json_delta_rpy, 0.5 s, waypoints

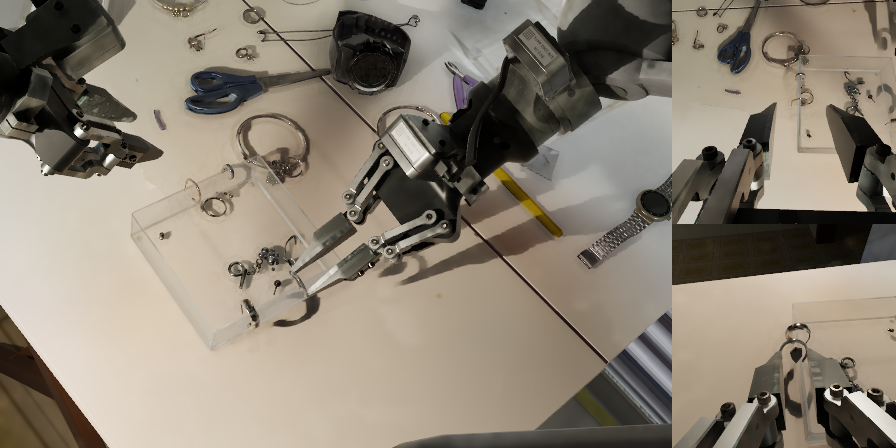R 360 45 58, -37 73 -57, 87 50 7, 19. L 439 174 127, 35 -62 -70, -87 -49 0, 36. Camera -2 199 699, 52 -23 -82, -12 -97 20

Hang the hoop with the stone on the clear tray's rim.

{"right": {"position": {"x": 8.2, "y": 8.5, "z": -3.7}, "rotation": {"roll": 4.0, "pitch": 7.1, "yaw": -0.2}, "grip": 0.16}, "left": {"position": {"x": 0.0, "y": 0.0, "z": -0.1}}}
